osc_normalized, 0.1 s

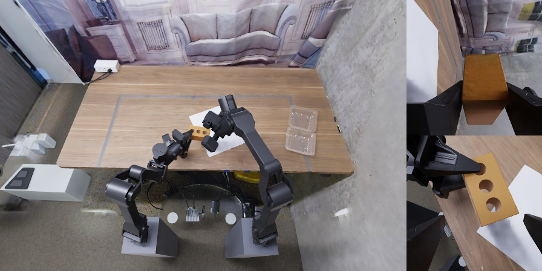R 373 -34 205, 25 51 -82, 88 -47 -2, 86. L 400 45 156, 77 -64 -2, 0 -3 100, 34. Camera -97 -13 977, 51 0 -86, 1 -100 0

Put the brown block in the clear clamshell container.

[0.010, -0.008, 0.006, -0.033, -0.004, 0.074, -0.86, -0.014, -0.008, -0.001, -0.033, -0.004, -0.006, 1.00]
